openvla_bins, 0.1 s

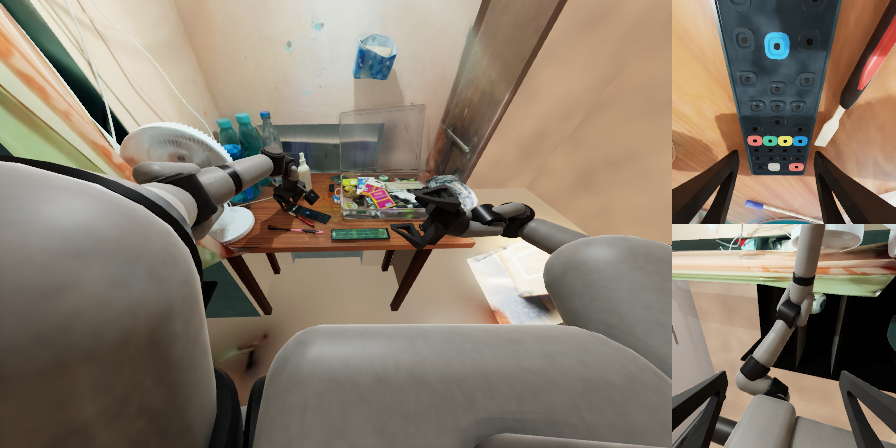R 148 -23 393, -95 -18 -24, -30 69 66, 89. L -176 -73 719, -18 64 75, -45 62 -64, 59. Base. Camera 461, 0 -72 -70

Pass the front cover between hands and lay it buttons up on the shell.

128 128 128 128 128 128 253 128 128 128 128 128 128 166 128 128 128
